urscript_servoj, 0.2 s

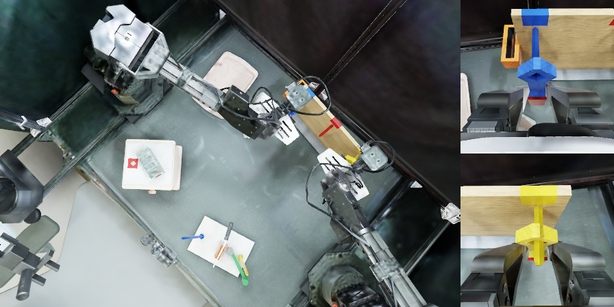R joints -27 -2 33 -45 54 98, 262 -206 130, 61 -8 -79, -14 -99 -1, 22. L joints 16 22 -2 42 59 -85, 247 19 140, 62 -10 -78, -15 -99 1, 22. Camera -29 -15 885, 11 10 -99, 69 -72 0
servoj([-0.4664, -0.0333, 0.5706, -0.7824, 0.9454, 1.7163]) # right
rq_move(164) # right
servoj([0.2727, 0.3800, -0.0276, 0.7268, 1.0345, -1.4862]) # left
rq_move(164) # left

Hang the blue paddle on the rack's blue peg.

rq_move(255) # right
servoj([0.2920, 0.3900, -0.0362, 0.7272, 1.0220, -1.4714]) # left
rq_move(255) # left
